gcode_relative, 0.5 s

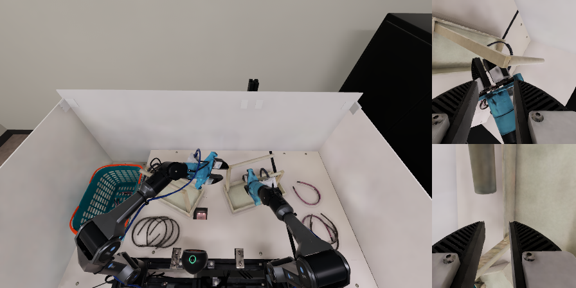R 350 -189 122, 61 21 -77, -72 -25 -64, 28. L 323 -69 271, 35 -73 -59, 46 -41 79, 39. Camera -61 -38 923, 64 0 -77, 1 -100 1

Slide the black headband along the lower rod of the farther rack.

T1 G91 G1 X0.0 Y0.0 Z0.0 A0.0 B0.0 C0.0 S26.8
T2 G91 G1 X5.3 Y4.3 Z0.5 A-3.0 B6.2 C3.9 S38.8
